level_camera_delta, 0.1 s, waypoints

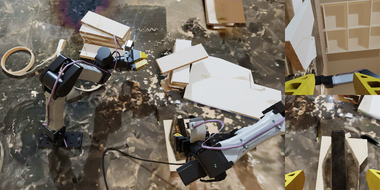R 165 781 167, -19 73 66, 98 9 18, 69. L 1 801 518, 99 -6 9, -5 -100 -5, 44. Camera 962, -1 92 39, 100 1 0

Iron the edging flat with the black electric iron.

R501507495496501499501 L498510500493501505501
